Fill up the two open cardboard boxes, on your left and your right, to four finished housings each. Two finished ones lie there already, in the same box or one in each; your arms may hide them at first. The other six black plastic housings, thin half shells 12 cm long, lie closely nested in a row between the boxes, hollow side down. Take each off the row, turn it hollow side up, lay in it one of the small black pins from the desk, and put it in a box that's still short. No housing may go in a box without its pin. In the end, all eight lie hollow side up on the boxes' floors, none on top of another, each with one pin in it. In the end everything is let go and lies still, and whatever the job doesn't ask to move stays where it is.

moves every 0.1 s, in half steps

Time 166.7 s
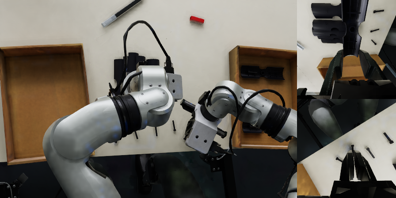C575 R570709257480589460411501545002e615655250 L533691277499600500506500400032e503635252

R487432524488538516499e522462501
R479422540485554523499e523462499
R476424554479572530499
R474426562476582536499
R474420572477586538499
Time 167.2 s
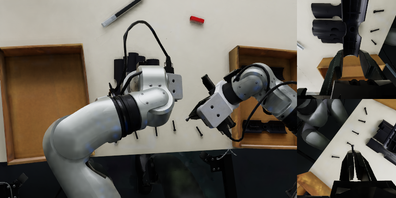C575 R568695266451580465437495577002e620649248 L533691277499600500506500400032e503635252

R476418574477588538499
R453438557478584536499
R430458540478582534499
R441478516485552523499
R466486505491524512499
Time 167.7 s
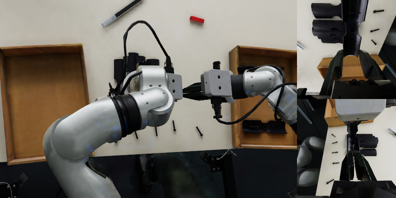C575 R558684277421561495495501600002e623649246 L533691277499600500506500400032e503635252

R487492503499508504499
R494496501
R496496501
R498496502
R498496502
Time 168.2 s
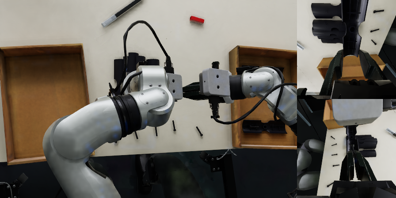C575 R557684277420560497497502600002e623649246 L533691277499600500506500400032e503635252

R498496502
hold
hold
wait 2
R480512500
R459522499
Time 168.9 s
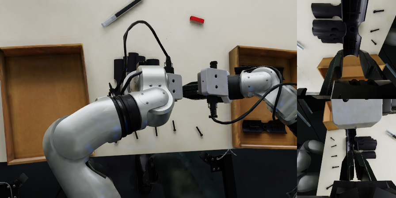C575 R554684277419559496497501600002e622650247 L533691277499600500506501400032e503635252

R467526501
R491524504
R503516505
R502510502
R502506502502498498514
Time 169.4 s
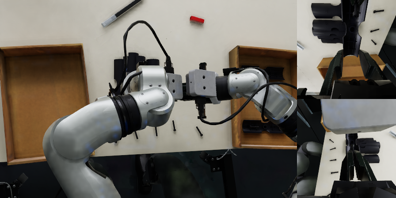C575 R551687277419559497497502600004e620652248 L533691277499600500506501400032e503635252

R502506502502498500510
R528490502500498500506
R551472501
R552476505517482487509 L493500496
R534486505533464481509 L485500495
